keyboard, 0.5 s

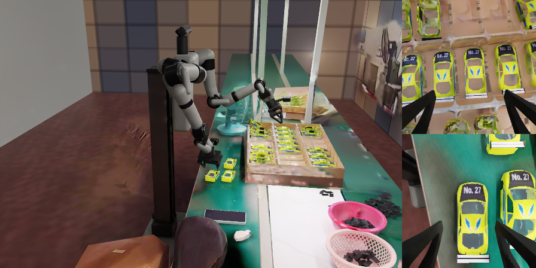R 52 782 1669, 13 90 42, 95 0 -31, 67. L 467 659 2053, 53 84 -13, -22 0 -97, 89. Base. Camera 843, 0 34 94, 100 0 0

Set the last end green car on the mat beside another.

R> d4 r51 s2 l1 z2
